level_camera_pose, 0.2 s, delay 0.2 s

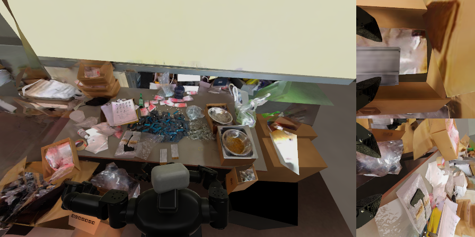R -277 1109 411, -71 52 48, 56 0 83, 73. L -688 1424 251, -24 96 -14, 27 20 94, 70. Camera 1261, 2 77 64, 100 -2 0
R431777353429552548556500583073 L328856313476596486527520594070

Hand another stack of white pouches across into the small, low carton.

L329832314477596485527521594078
